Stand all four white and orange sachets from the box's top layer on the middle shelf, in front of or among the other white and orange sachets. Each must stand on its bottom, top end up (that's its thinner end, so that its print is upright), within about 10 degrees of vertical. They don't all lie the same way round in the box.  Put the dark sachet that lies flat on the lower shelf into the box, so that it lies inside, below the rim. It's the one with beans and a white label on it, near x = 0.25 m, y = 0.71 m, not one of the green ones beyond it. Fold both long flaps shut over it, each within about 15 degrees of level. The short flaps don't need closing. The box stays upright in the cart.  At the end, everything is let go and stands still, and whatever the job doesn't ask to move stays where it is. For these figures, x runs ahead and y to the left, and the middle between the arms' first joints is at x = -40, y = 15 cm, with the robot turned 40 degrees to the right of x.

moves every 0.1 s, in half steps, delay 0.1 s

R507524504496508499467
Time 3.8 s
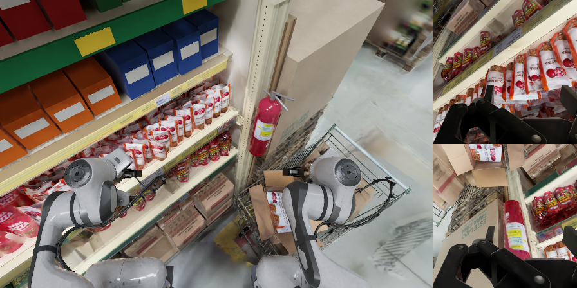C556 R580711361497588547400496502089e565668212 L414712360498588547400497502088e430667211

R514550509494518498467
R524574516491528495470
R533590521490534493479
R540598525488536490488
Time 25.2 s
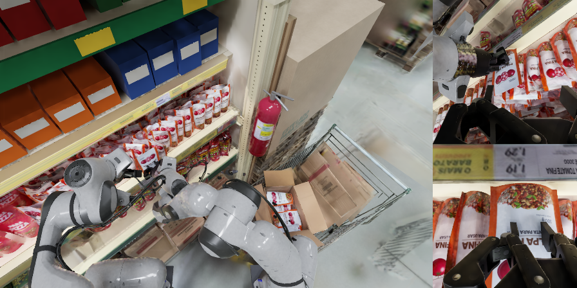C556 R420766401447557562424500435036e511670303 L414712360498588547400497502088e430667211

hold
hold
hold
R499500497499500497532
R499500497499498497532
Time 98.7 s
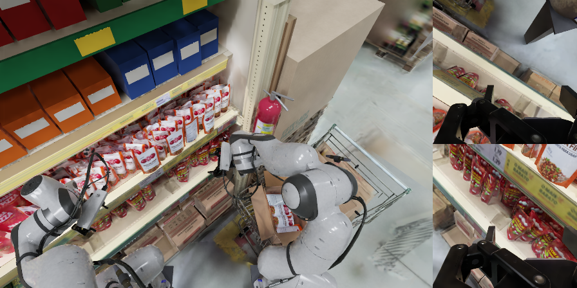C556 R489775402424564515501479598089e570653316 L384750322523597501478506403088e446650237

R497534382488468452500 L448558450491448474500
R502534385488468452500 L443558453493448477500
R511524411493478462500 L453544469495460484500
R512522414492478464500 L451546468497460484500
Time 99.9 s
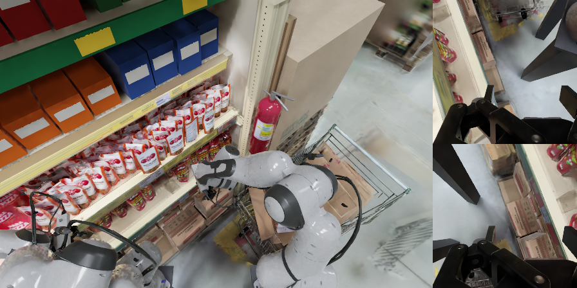C556 R480791372459590485462498593089e557653315 L366772303543588519539501408088e428642256

R507538477497498495500 L438558451507466490500
R512522483 L436562449509466492500
R514508488 L436562449508468494500
R514500490 L436564444508468494500
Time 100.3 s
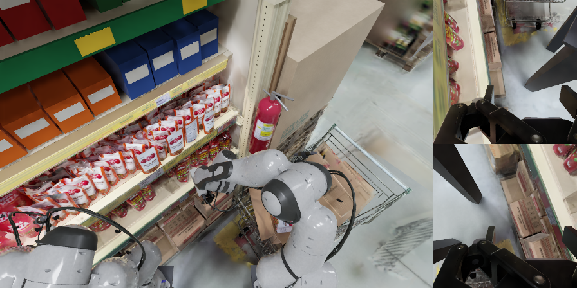C556 R479797371459590484462499593089e556655318 L359780297543584532556503417088e417642264

R514498490 L432566443508468494500
R512498487 L432566443508470494500
R512498487 L433570439510470495500
R512498487 L436572438513470493500
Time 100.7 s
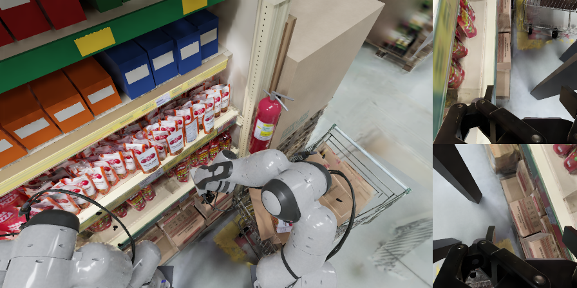C556 R479797371459590484462499593089e556655319 L352787291539581543569505427088e406644272

R512496489 L438568439514472494500
R511494491 L438568439515472492500
R509494492 L435568440517472493500
R504494493 L437568447519472493500
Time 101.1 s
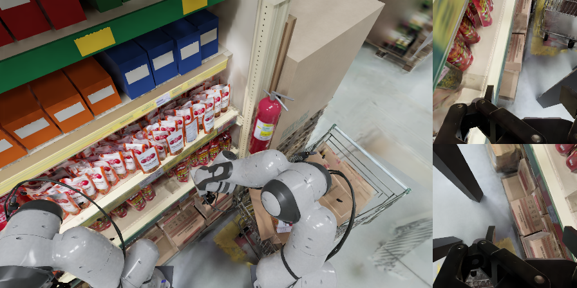C556 R481797370460590484462500592089e556655318 L343797282532576556582508443088e387653280

R501496496 L436570449519472493500
L436572449521470494500
L438570451520472496500
L435572454520470496500
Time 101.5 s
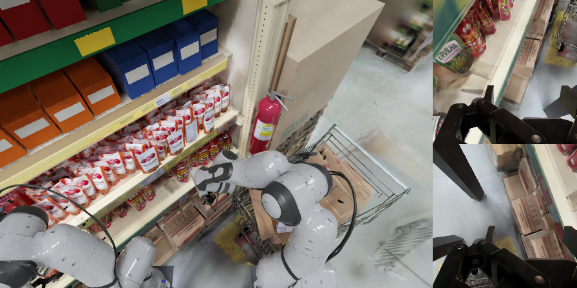C556 R481796369461591484461500592089e556654316 L335806274524570567590510458088e372664280

L433572458522466496500
L441562467520470498500
L440566471520466498500
L437568474519462500500
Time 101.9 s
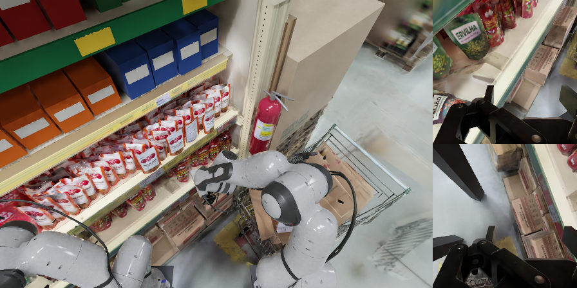C556 R481796369461591484462500592089e556654316 L327815269513564576596510475088e362675274

L449554482515470498500
L447556488515466498500
L439558494518458497500
L432564502518450497500
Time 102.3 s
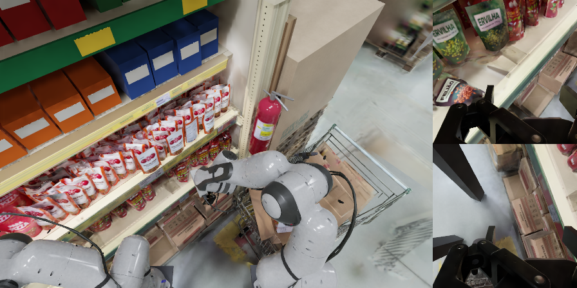C556 R481796369461591484462500592089e556654316 L320823267500560580599511491088e357684269

L434568504518446495500
L436568511516446495500
L436568516514444496500
L438566523510444495500
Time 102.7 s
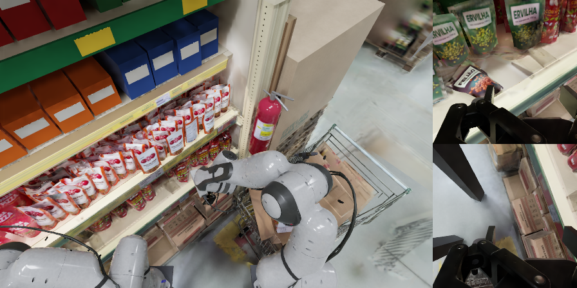C556 R481796369461591484462500592089e556654317 L309833269476552582597509522088e353692265

L442566526508444494500
L446564533506444494500
L449562536506444494500
L455558543504442493500
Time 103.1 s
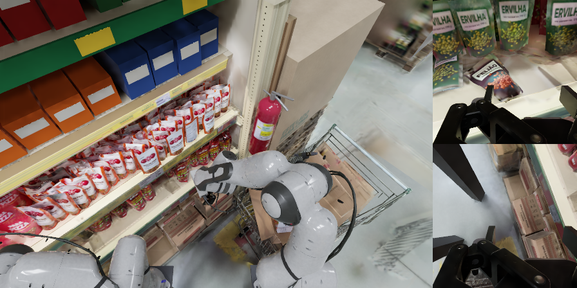C556 R481796369461591483462500592089e556654317 L301841274457549576589507546088e351698264

L460556546502442492500
L466552548502442492500
L471548545500448492500
L484538533498460493500
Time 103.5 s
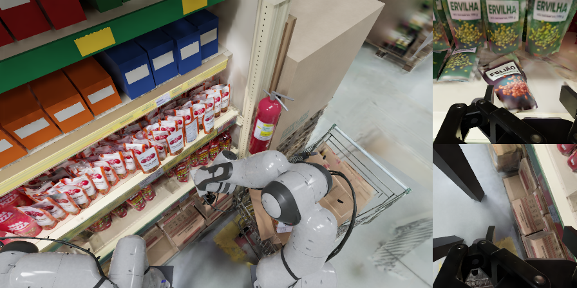C556 R481796369461591484462500592089e556654317 L292849283437547562571502570088e349702267

L490534524497468495500
L493530517495472494500
L493530515495476496500
L493528515495480496500
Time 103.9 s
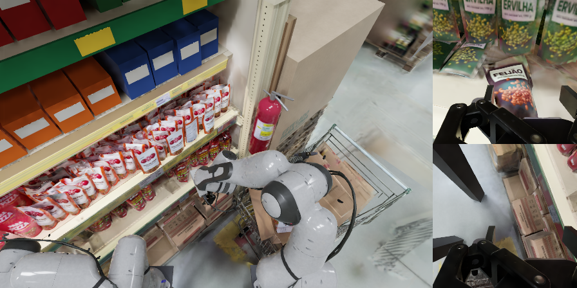C556 R481796369461590483462500592089e556654317 L289853289428548551557499582088e349704269

L494526513495484496500
L498524506495488496500
L499522504493490496500
L499522504493490496500e498510487
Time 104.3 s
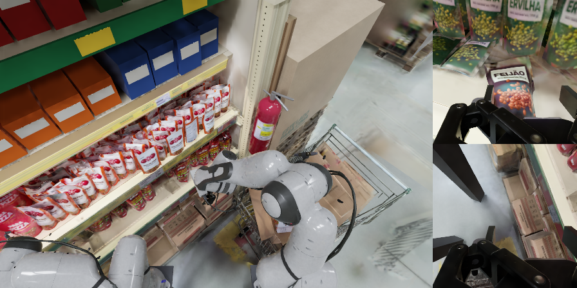C556 R481796369461590483462500592089e556654317 L287855291424548544550498587088e349705271

L498524508493490496500e499512483
L495522509495488496500
L496520501495490496500
L500518494494492498500
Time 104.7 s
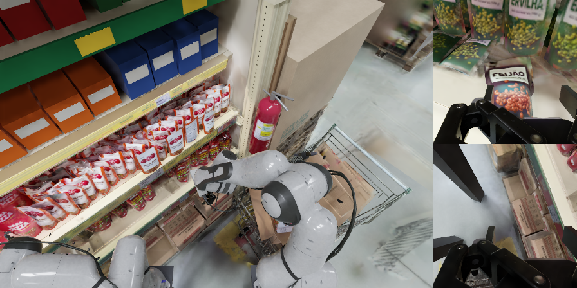C556 R481796369461590483462500592089e556654317 L286856294423549541546498589088e348706271

L503516490494496498500e499510477
L505514489494496498500e499508477
L504514487494498498500
L504512489494498498500
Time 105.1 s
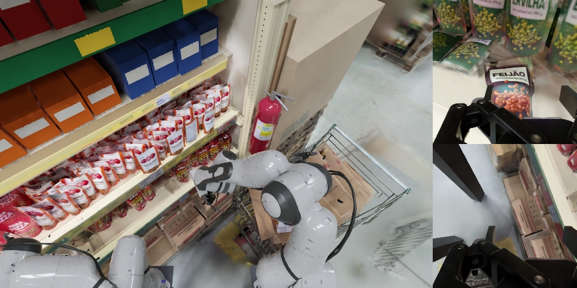C556 R481796369461590483462500592089e556654317 L286856294422549540545499589088e348707270

L503510490
L503506497
L502504501
hold
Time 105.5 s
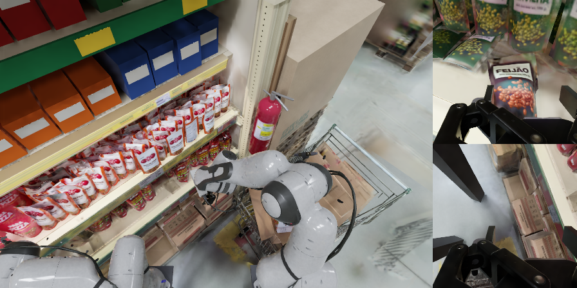C556 R481796369461590483462500592089e556654317 L286858293422550538544500590088e348707268

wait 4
L498510499
L496522499
L494532498501498498500
L495538496e496538480
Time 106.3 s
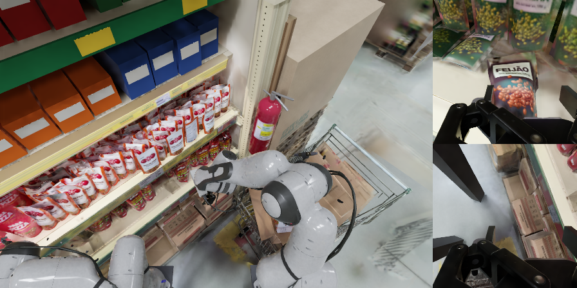C556 R481796369461590483462500592089e556654317 L286860293422550538544500590088e348709267

L492540498e495542475
L490540499
L488538498501498503500
L487538500
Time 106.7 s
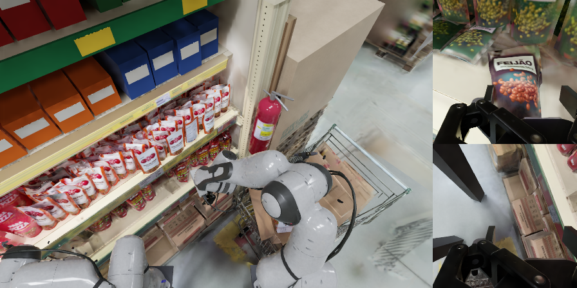C556 R481796369461590483462500592089e556654317 L285864292422551537543500590088e347714266

L486540504e500546475
L486538506e500546473
L484536503
L485534502
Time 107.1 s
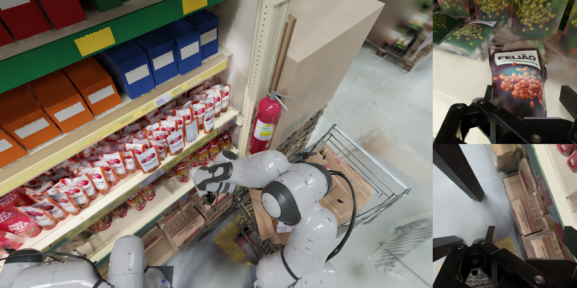C556 R481796369461590484462500592089e556654317 L283870293421550536542500591088e347719264

L488528505
L494524506e503530476
L498522508e505528472
L499516504
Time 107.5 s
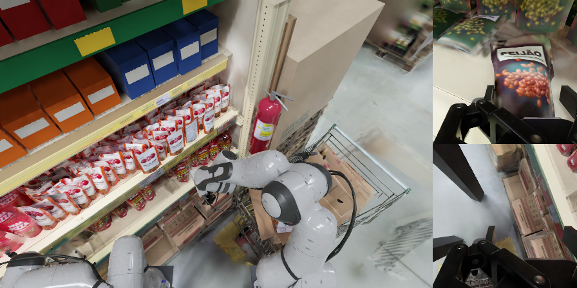C556 R481796369461590484462500592089e556654317 L282873293421550535541500591088e347724262

L500514500
L501514503
L503512505e505518476
L504510508e506516475
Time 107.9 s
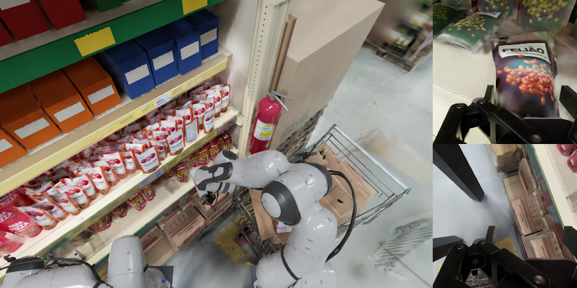C556 R481796369461590484462500592089e556654317 L281876292421550535541500591088e348726259

L503508505
L503504503
L505504504500504500492
L506504506500504500492
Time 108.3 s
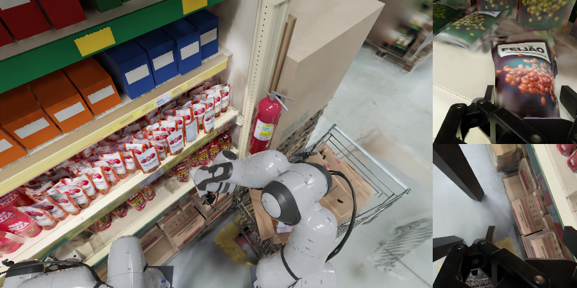C556 R481796369461590484462500592089e556654317 L281876293421550535540500591087e348728257

L506504506501504498488
L510506501501504498495
L508504500501502498490e505506478
L511504499501502498494e505504476
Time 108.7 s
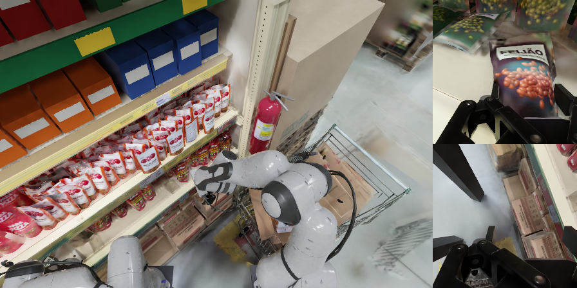C556 R481796369461590484462500592089e556654317 L280875293421550536541500591074e348728256

L511502499501502498460
L509504497501502498460
L509504497501502498460
L509504497501502498460
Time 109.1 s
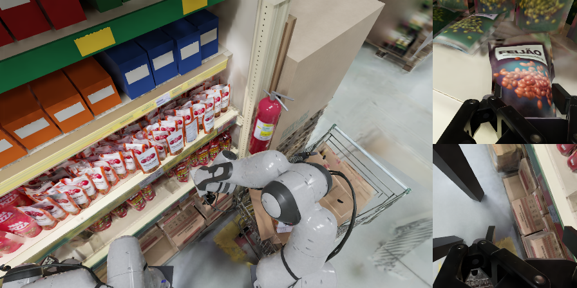C556 R481796369461590484462500592089e556654317 L280875294421550536542500591069e349728254

L509504499
L509504499e504502487
L509504499e504502487
L507504498
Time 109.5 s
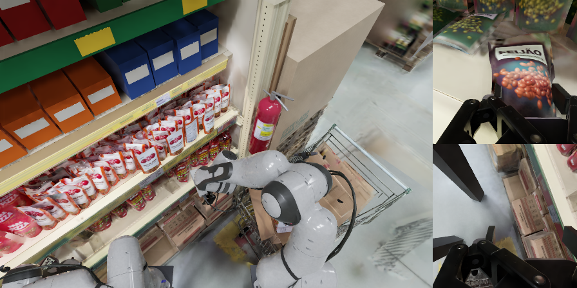C556 R481796369461590484462500592089e556654317 L281875293422550537543500590069e349728254

L506504500
L506504500
L504504499
L504504499
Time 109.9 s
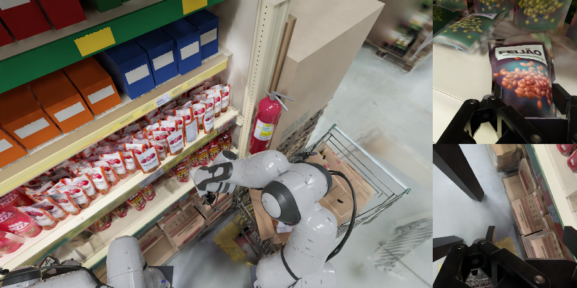C556 R481796369461590484462500592089e556654317 L281875293422550537543500590069e349727252

L507476498
L508450494
L523424461496514499490
L533398429491528501490
L531390407489534503490
L529390400491534503490
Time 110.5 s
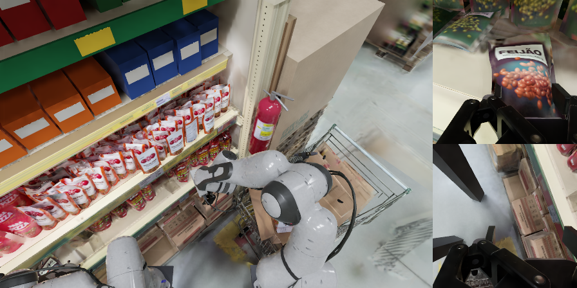C556 R481796369461590484462500592089e556654317 L285872288426552542550502586069e350723249

L528398410492532504490
L518416449497524503490
L521422458497526503490
L525422462497530503490
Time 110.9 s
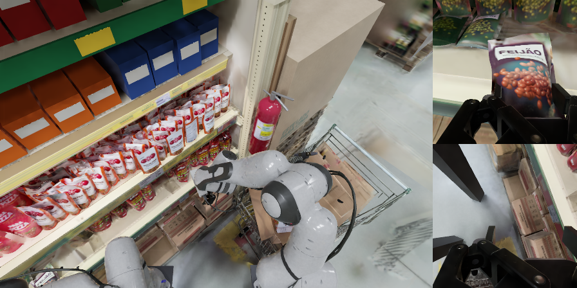C556 R481796369461590484462500592089e556654317 L290864272433555549563508577069e353713242

L524420455497532503490
L535412450497538503490
L542406454497542503490
L533412475501532504490
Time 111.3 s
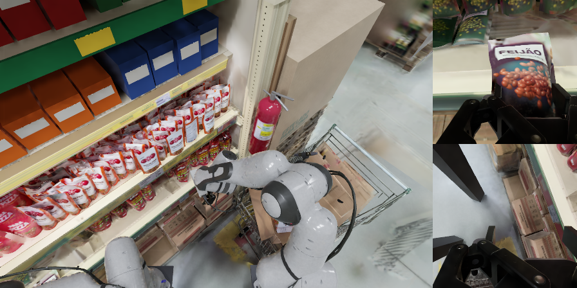C556 R481796369461590484462500592089e556654317 L297861263444559558577511563069e354707241

L543410497503534503490
L557410518503540503490
L568412542504544501490e510422541
L572414558503544499490e507420550
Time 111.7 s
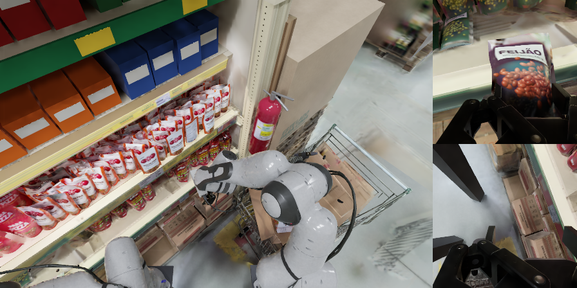C556 R481796369461590484462500592089e556654317 L307855258458562566589513544069e356701241

L565420566503538499490
L561424580502536501490
L561426586504534501490
L565430587504534501490
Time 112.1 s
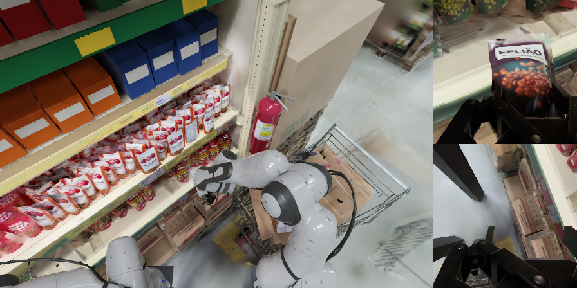C556 R481796369461590484462500592089e556654317 L317852265471564571595511529069e356696244

L549434570504526501490
L550436568502526501490
L554436569500528500490
L562436576500530500490
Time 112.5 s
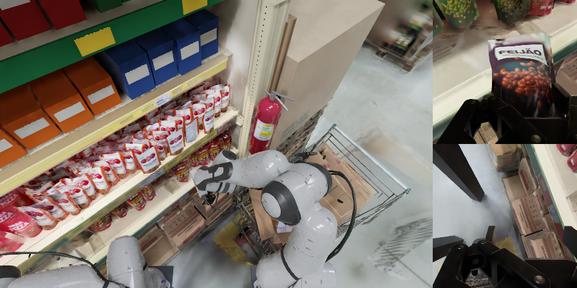C556 R481796369461590484462500592089e556654317 L326849274483565574598510515069e356692249

L549440566499526502490
L550440568499526502490
L553442571499528502490
L562440578498530499490
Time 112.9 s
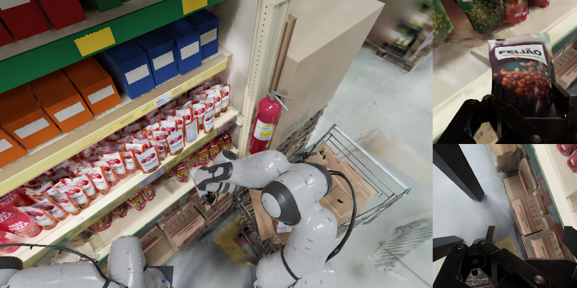C556 R481796369461590484462500592089e556654317 L335847281494566575600509501069e356688254

L550444568500524500490
L551442572500526500490
L554442574500528500490e525442562
L563442579500530500490
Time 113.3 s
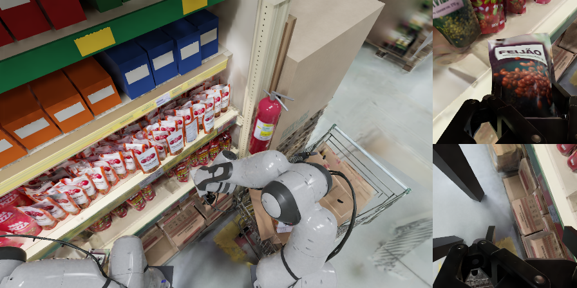C556 R481796369461590484462500592089e556654317 L345845291506567574599507486069e357685261

L550444568500524500490
L553444571500526500490
L557444572500528500490
L564442577498530499490
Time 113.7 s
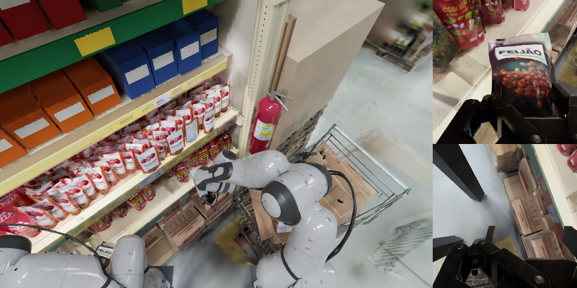C556 R481796369461590484462500592089e556654317 L353843298515568572597505474069e357682267

L552446567500524500490
L554444567500526500490
L558444569500528500490
L567444575498530499490
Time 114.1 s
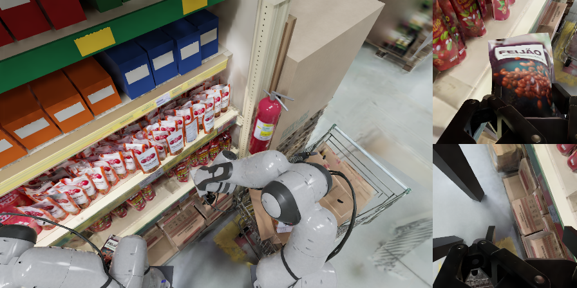C556 R481796369461590484462500592089e556654317 L361841306526569568592504461069e359680274

L555448565498524499490
L559446567499524497490
L563446566499524497490
L570444570499526496490
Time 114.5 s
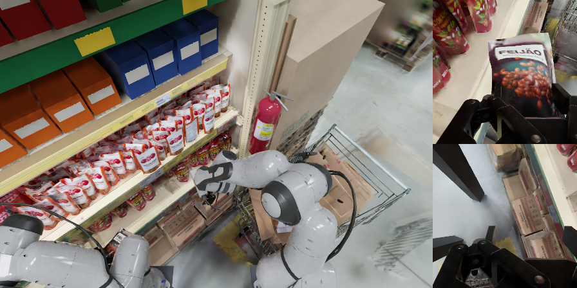C556 R481796369461590484462500592089e556654317 L371838315536570562585503447069e361677281

L559448560499520496490
L563446560499520496490
L568446559499520496490
L576444564500522494490
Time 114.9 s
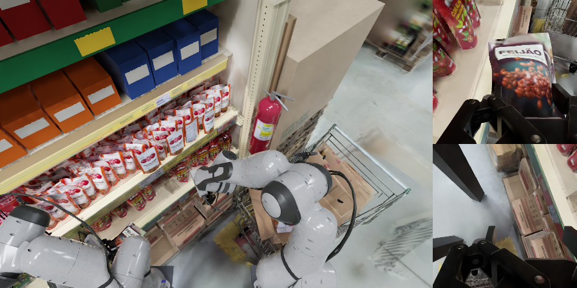C556 R481796369461590484462500592089e556654317 L379836322543569558579502439069e364675286

L563448553499518496490e554452548
L567446554499518496490e556452549
L571446556499518496490
L580442561500518494490
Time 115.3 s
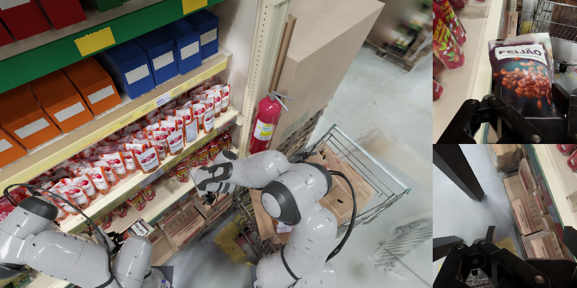C556 R481796369461590484462500592089e556654317 L389834328551568553572500430069e367673292

L565448552499514496490
L568446551499514496490
L574446551501512496490
L583444555502512494490
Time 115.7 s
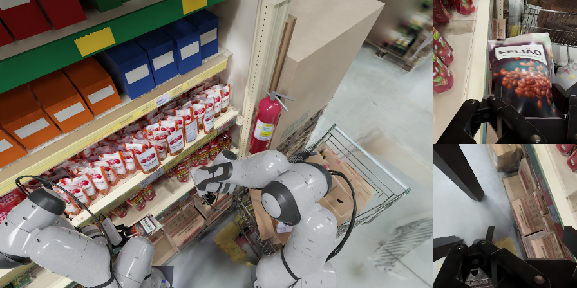C556 R481796369461590484462500592089e556654317 L398831335557567547564499424069e370671297

L569448547501510496490
L572448544501510496490
L576446545502508494490
L586444548502510494490
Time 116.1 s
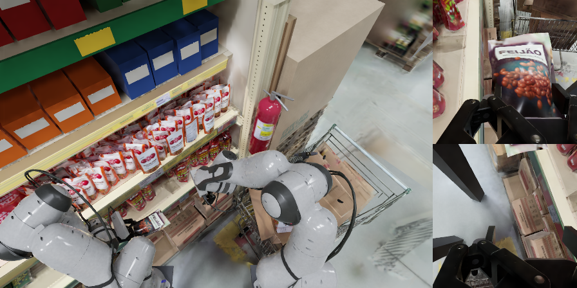C556 R481796369461590484462500592089e556654317 L410828341563565543558499418069e374669302

L571448541502506494490
L575448540502506494490
L578446539502506494490e568456525
L587444542502508494490e571456527
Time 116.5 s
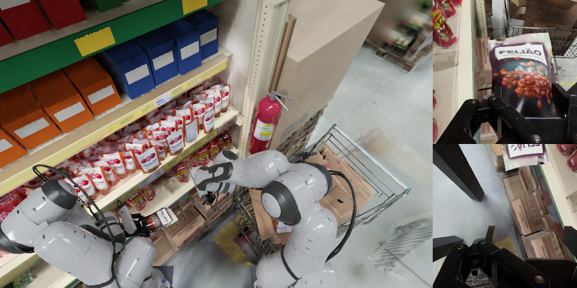C556 R481796369461590484462500592089e556654317 L419825345566562541554498416069e377668305

L575446536502506494490
L580444538504506493490
L582442538504504493490
L592438541507506492490
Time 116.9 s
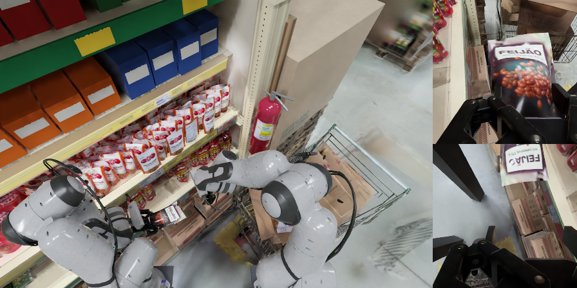C556 R481796369461590484462500592089e556654317 L430822349570561538549498413069e381667309

L577444537506504494490
L579444535507506492490
L583444536507506492490
L592440541507506490490
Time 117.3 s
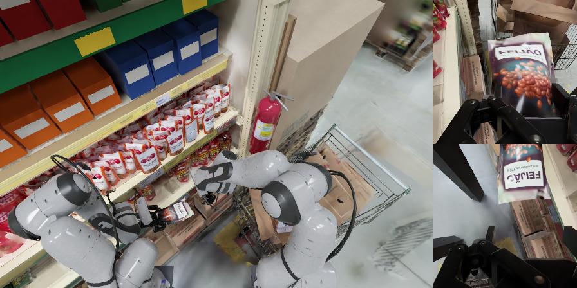C556 R481796369461590484462500592089e556654317 L442818354573558536545498411069e385666312

L579444535507504492490
L579444535507506492490e567464513
L575446536507504492490
L573446540507504492490
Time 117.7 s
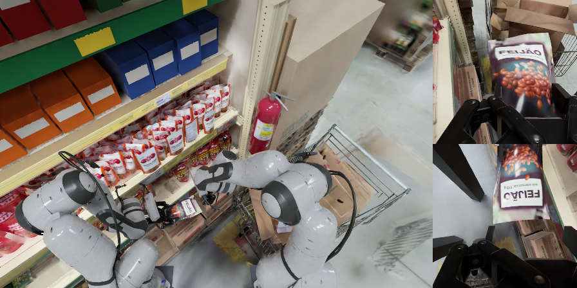C556 R481796369461590484462500592089e556654317 L451815356576556534542498409069e388666314

L567448540509504492490
L557450539509502492490
L549452536507500492490
L542456534507500492490
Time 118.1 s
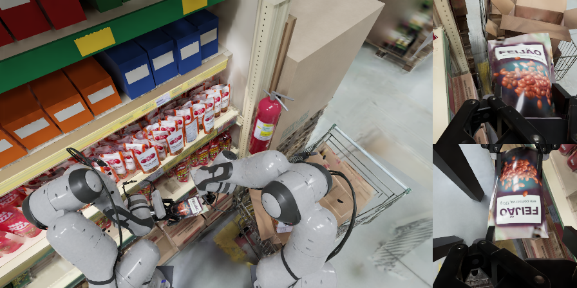C556 R481796369461590484462500592089e556654317 L459813359578554532539499408069e392665317

L538458533507500492490
L537458530506498494490
L537460530504498493490
L537460528504498493490
